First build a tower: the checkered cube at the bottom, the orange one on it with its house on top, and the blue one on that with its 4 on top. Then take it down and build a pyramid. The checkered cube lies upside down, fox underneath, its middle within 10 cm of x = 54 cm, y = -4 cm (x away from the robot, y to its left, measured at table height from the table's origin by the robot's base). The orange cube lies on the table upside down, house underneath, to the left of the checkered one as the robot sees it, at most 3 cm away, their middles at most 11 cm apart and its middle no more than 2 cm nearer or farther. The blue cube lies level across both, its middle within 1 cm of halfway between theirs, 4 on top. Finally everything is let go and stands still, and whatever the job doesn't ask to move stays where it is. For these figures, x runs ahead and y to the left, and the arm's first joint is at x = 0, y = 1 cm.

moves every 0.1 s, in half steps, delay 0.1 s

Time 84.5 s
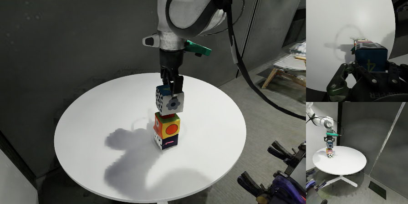C534 R512582375498600498530499404071e604468314

R483516501504488494490
R486512504505490496490
R492514506505492496490
R494516507505494496490
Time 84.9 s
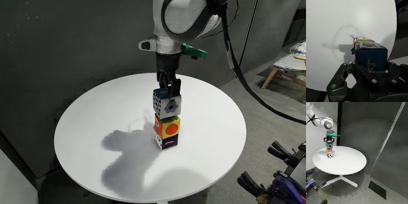C534 R510584373498600498534498406071e602469315

R494516507505496496490
R495512509505496496490
R495508509505496498490
R495504509505498498490
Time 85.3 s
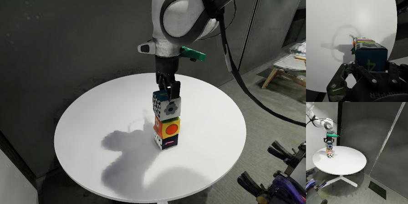C534 R510586373499600497535498406071e601470316

R497502508505498498490
R497502508505498498490
R497502508505498498490
R497502508505498498490
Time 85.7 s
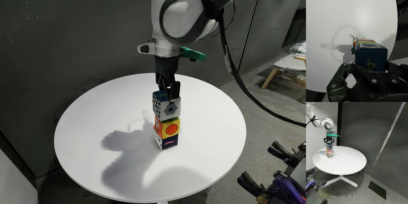C534 R510586374499600498536498407071e601470316

R498502505
R498502505
hold
hold
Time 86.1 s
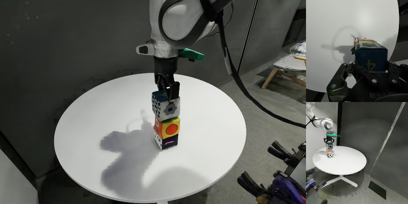C534 R509586374500600499537499407071e601470316

hold
hold
hold
hold
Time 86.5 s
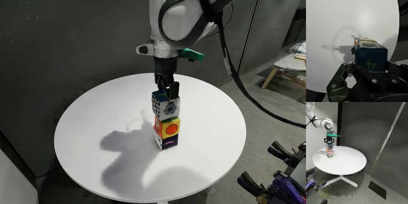C534 R509586374500600500536500407071e600470316

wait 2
R503504497
R503508497
R504516494
R506522493
R508522492
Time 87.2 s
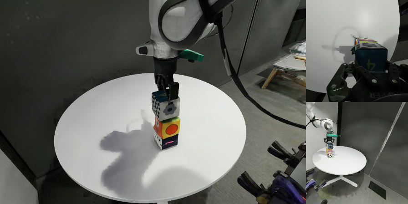C534 R509588374500600500536500407071e600471316

R508520494
R508514494
R508508494
R508504494500502500517
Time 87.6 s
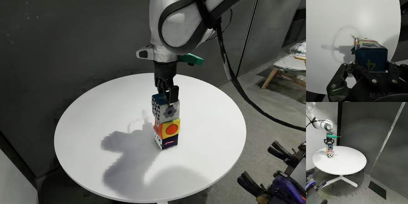C534 R509590374500600500536500407071e599471317

R508502494500502500517
R510494493500502500517
R512486493500500500511
R511468491
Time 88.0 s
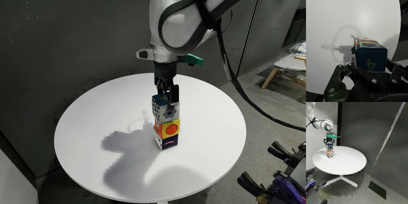C534 R509590374500600500536500407087e599471316

R511452491
R509446490
R510448489
R512462488
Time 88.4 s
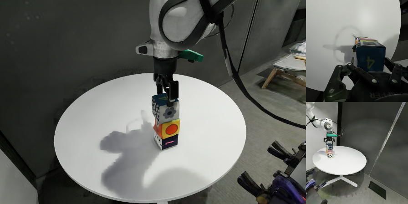C534 R508585374499600501536501407088e601470315

R512476488
R512486488
R512490488
R509492491
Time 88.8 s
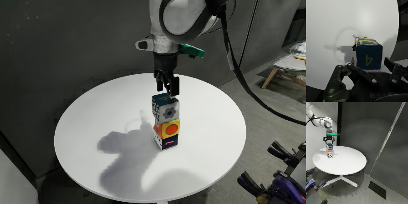C534 R509583374500600501536501407088e602469314

R506492493
R502494495
R498496496
hold
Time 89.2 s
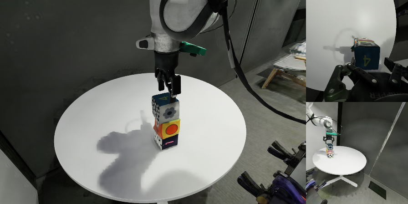C534 R510582373501600500536500407088e602468314

hold
R497502497
R497502497
R497502497
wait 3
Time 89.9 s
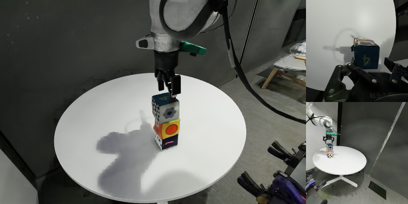C534 R510582373500600500536500407088e602468314

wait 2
R499506503
R497508503
R493516505
R490526507
R488536507
R486542508
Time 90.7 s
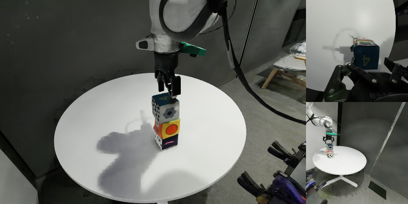C534 R510583372501600499536499407088e602469314

R484544509
R485544511
R487538510
R489532509
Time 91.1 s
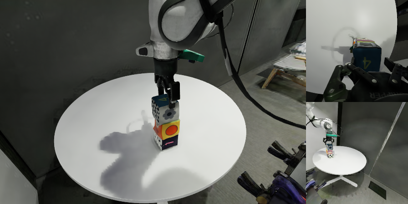C534 R510588372501600498536498407088e600470316

R489522509
R489514509
R489508509503500503460
R489506509503500503460
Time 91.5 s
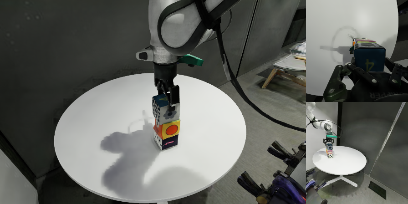C534 R509590373501600498536498407084e599471317

R491498510503498503460
R495492509503498501460
R504478529503496501460
R511466550502494499460
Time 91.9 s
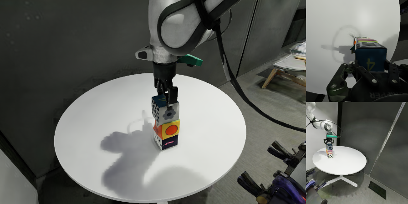C534 R508590374500600499536499407071e599471317

R522462574502492499460
R533464590501488497490
R537470593498486496490
R536478596498486496490
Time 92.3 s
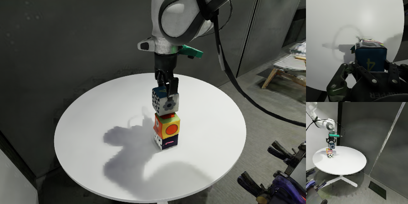C534 R510584385498600501537501407071e600472319

R533486595498486495490
R530490592498486495490
R528500593498484495490
R529508594498484496490
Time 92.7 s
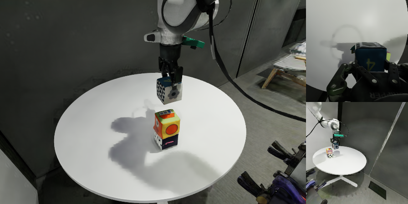C534 R515582398498600501541501409071e601474324

R526512583498484496490
R522538569497484497490
R517560554496484495490
R513562538496486495490
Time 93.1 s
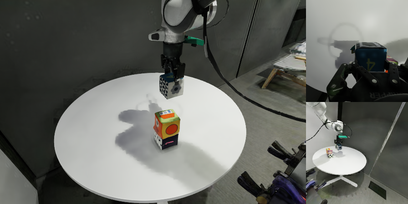C534 R518586409499600501546501411071e599479330

R508574529498486496490
R505580526499486498490
R504586524502486499490
R506592524502484499490
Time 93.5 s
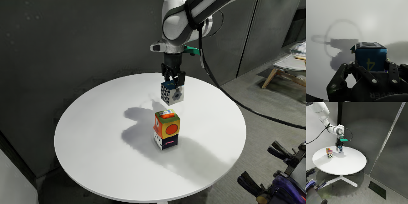C534 R519598411500600499549499413071e596485334

R507596525502484499490
R507594525502484499490
R508594527504484498490
R508594527504484498490
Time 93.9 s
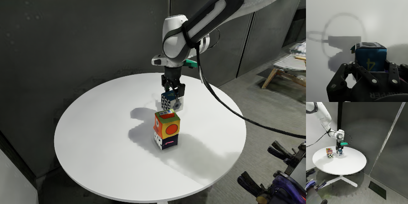C534 R519613413499600498553499415071e594491339

R507580525504486498490
R504570524504488498490
R503562523504488498490
R504544520504490498490
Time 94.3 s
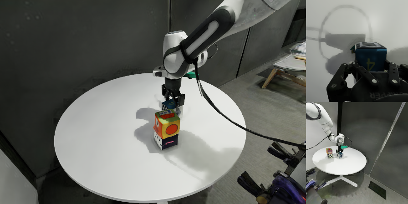C534 R520625414499600498556499417071e591497342

R504530518504492498490
R505514515504492498490
R505506515504492498490
R506504515504492498517
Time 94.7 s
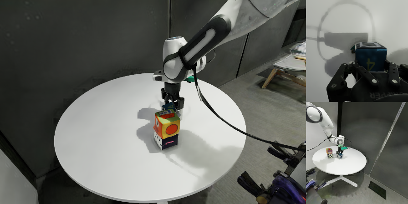C534 R519628414499600498556499417071e591500343

R507504512504492498517
R509498511504492498517
R512490508502492499511
R513468501501494497500
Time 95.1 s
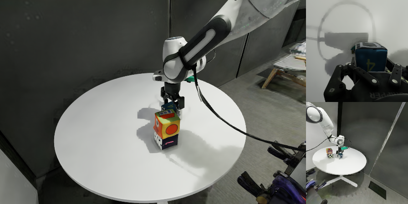C534 R519628415499600499557500418088e591500343

R514446496503496497500
R507414482505500491500
R504390465509504485500
R500372441513510475500
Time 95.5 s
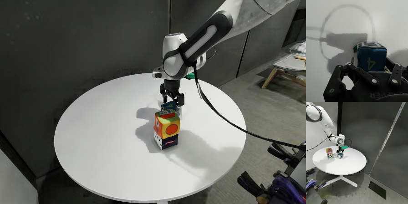C534 R518622416499600501558502418088e590497340

R498364422516514467500
R498366411519518463500
R497370409520520461500
R498398411521520462500
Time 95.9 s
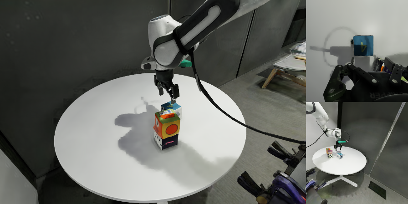C534 R513606407512599508553500415088e588490332

R496426417519518463500
R499452433515516469500
R493476435516516471500
R489490435514516472500
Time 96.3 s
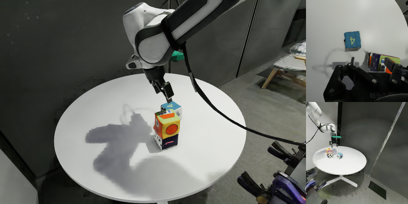C534 R509595391529595514546499411088e583487322

R482500436516516471500
R477508434516514471500
R476510441514514472500
R478510451513512475500
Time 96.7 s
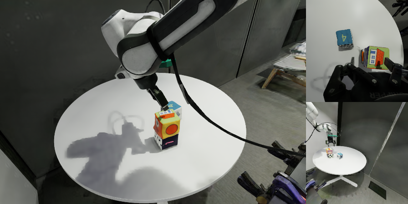C534 R505596379540590516540498409088e578491318

R481506462513510479500
R490498483511508484500
R498498490509508485500
R503498492510506487500
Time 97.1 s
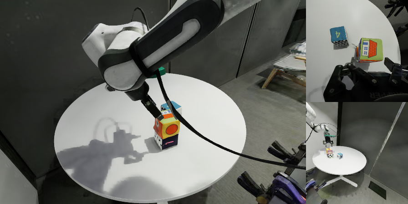C534 R502599373547587517537498407088e572497315

R503500492508506488500
R504502489508506488500
R503500488508506488500
R505498491508504488500
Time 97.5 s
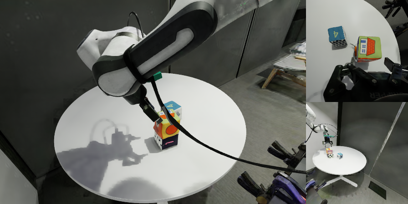C534 R501601371550585517535498406088e570500315

R510498498507504490500
R512500503507504490500
R516498506506502493500
R513494505506502493500
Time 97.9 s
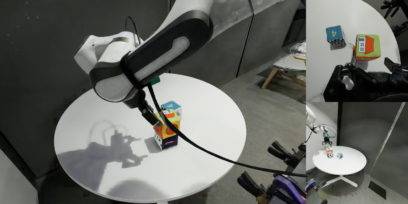C534 R501603370552584517535498406088e569502314

R512490503506502493500
R511488504507502495500
R511488504507502495500
R511488504507502495500
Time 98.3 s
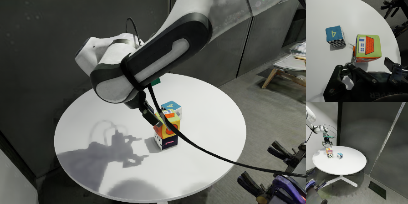C534 R502603370552583518534499406088e569502314

R509488500504502494500
R506490499
R504494498
hold
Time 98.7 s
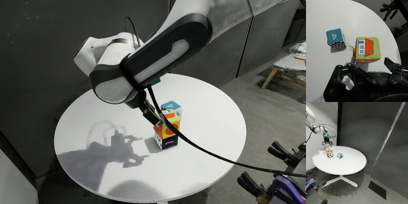C534 R503601370554582519534500406088e569502313

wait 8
R503504501
R505508502
R511518506500498500500
R518528507
R524534509
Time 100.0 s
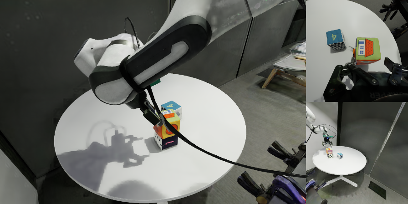C534 R504603371555581519533499406088e568503314

R525540511499496503500
R522534510500496504500
R518528507500496504500
R513518505500496504500
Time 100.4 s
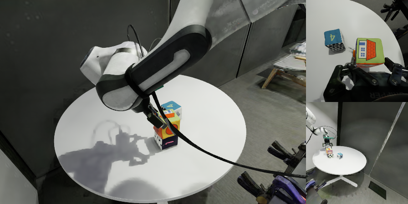C534 R507608372556581520534499406088e568503314

R507508501
R504502500500498504460
R504500500498498505460
R505492502498498510460
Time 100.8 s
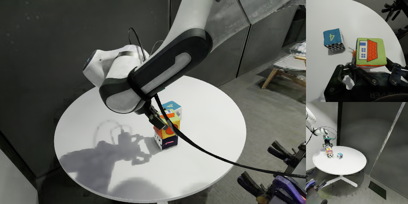C534 R507609372556580520535499406074e569503314

R507486501496498515460
R523476507490496526460
R540466511485494535460
R565468517478492545460
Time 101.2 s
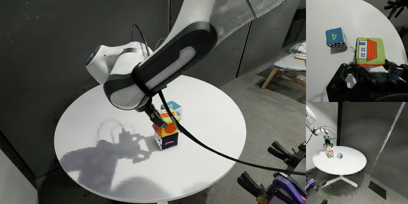C534 R507607376548585521536502407071e573497316

R585472515472490550490
R600478513471488552490
R607482509469486553490
R605484506471486554490
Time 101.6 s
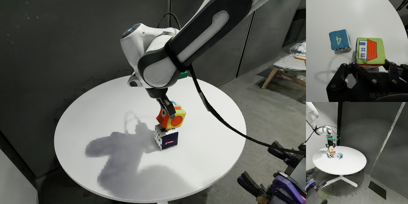C534 R515606383529595514540501408071e584484319

R602484503471486554490
R597484507473484553490
R591486512473484553490
R584494517475484553490
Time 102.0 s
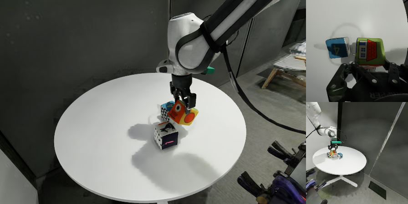C534 R529606388504600500545498411071e600474323

R580502522475486553490
R572514525477486552490
R567524527477486552490
R559530531477486552490
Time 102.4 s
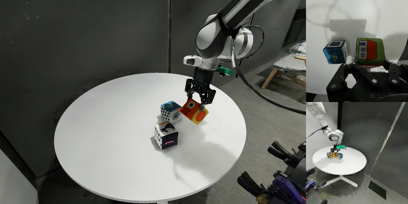C534 R544608394477596483551497414071e613472330

R556538532474484551490
R550544535470484551490
R543544542468486551490
R534544548469486553490
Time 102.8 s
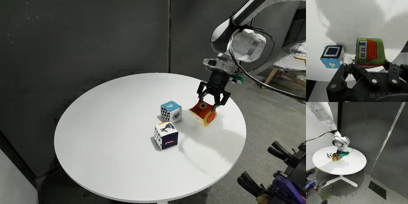C534 R557615397460586468557496418071e622478341

R532544553468488556490
R526546554469488553490
R522546554470490551490
R508544547479492542490
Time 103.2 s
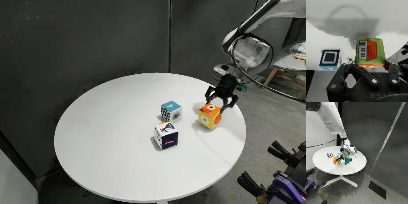C534 R566622403446569452563495422071e630491354

R497542538486494532490
R486528528493496523490
R480516520498496516490
R479510518502498510490
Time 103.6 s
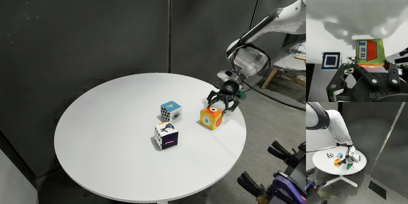C534 R568627406439559446565497424071e634502361

R482510513503498507490
R487510510502498505490
R491510509502498505490
R490510507502500505517
